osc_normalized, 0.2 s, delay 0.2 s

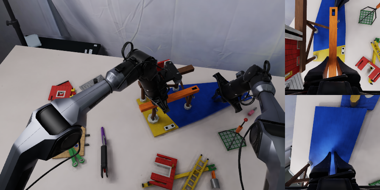R 556 -265 25, 25 32 -91, -69 -60 -40, 8. L 434 -43 126, 20 -25 -95, -84 -54 -3, 22. Camera -16 -55 734, 60 10 -79, 16 -99 0

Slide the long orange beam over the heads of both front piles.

[-0.002, 0.003, -0.022, -0.003, -0.004, -0.005, 0.84, 0.000, 0.000, 0.000, 0.000, 0.000, 0.000, 1.00]
